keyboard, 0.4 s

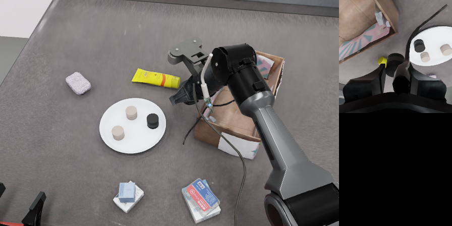R 54 545 457, -25 87 42, -84 2 -54, 35. L -312 579 220, 20 8 98, -98 -6 20, 86. Camera 704, 0 81 59, 100 0 0

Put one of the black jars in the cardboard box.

R> d52 r7 w19 i3 q5 x5
